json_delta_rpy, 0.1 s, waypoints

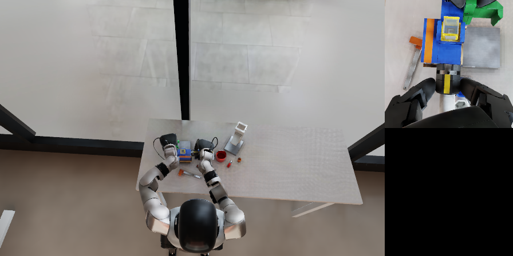R 384 15 102, -8 41 -91, 99 11 -3, 32, tips -12 62 129, -13 103 126, -47 42 59. L 400 130 128, 4 -18 -98, 100 8 3, 12, tips 5 74 122, 6 93 128, 45 42 56. Camera -99 14 1254, 48 3 -88, 6 -100 1

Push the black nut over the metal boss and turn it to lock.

{"right": {"position": {"x": 0.2, "y": 0.1, "z": 0.0}, "rotation": {"roll": -0.2, "pitch": -0.1, "yaw": 0.4}, "grip": 0.18, "thumb": {"thumb_x": 0.0, "thumb_y": 0.1, "thumb_z": -0.1}, "index": {"index_x": -0.2, "index_y": 0.6, "index_z": 0.1}}, "left": {"position": {"x": -1.3, "y": -2.7, "z": -2.0}, "rotation": {"roll": -0.2, "pitch": 0.5, "yaw": 0.2}, "grip": 0.00, "index": {"index_x": 0.1, "index_y": 0.3, "index_z": 0.1}, "middle": {"middle_x": 0.0, "middle_y": 0.0, "middle_z": -0.1}}}
